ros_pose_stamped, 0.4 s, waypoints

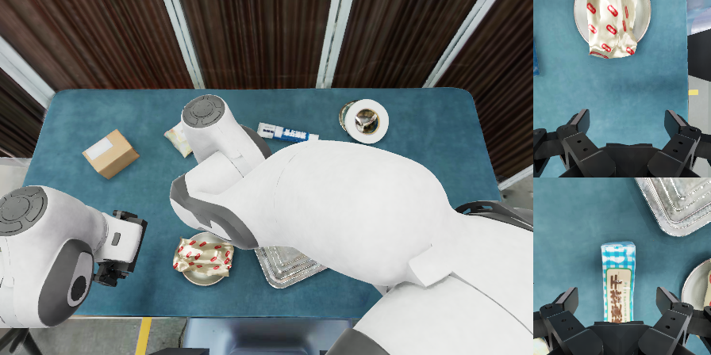R 483 88 94, 1 1 -100, -99 14 -1, 85. L 303 287 140, 0 0 -100, -99 13 0, 85. Camera 195 -28 834, 38 2 -92, 2 -100 -2
right_pose: {position: {x: 0.4834, y: 0.0876, z: 0.0943}, orientation: {x: -0.656, y: 0.755, z: 0.000, w: 0.008}}
right_gripper: {position: 0.0849}
left_pose: {position: {x: 0.3033, y: 0.2872, z: 0.1401}, orientation: {x: -0.660, y: 0.751, z: -0.001, w: 0.001}}
left_gripper: {position: 0.0848}

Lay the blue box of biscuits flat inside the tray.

right_pose: {position: {x: 0.4895, y: 0.1219, z: 0.0775}, orientation: {x: -0.659, y: 0.752, z: -0.002, w: 0.001}}
right_gripper: {position: 0.0850}
left_pose: {position: {x: 0.3041, y: 0.2909, z: 0.1414}, orientation: {x: -0.657, y: 0.754, z: 0.001, w: 0.000}}
